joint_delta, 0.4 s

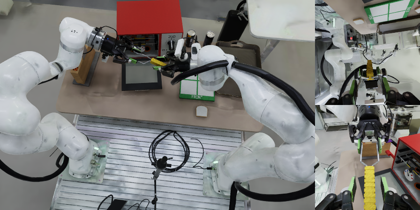R joints 46 -23 -3 -140 91 146 -107, 367 35 308, 15 92 -36, 99 -17 -1, 50. L joints -35 -23 26 -138 -64 103 -65, 386 138 317, -16 -94 -31, 99 -17 0, 48. Camera -209 -9 1170, 39 3 -92, 11 -99 2

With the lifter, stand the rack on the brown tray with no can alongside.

R505520505514518507487499 L500500500500500500500460
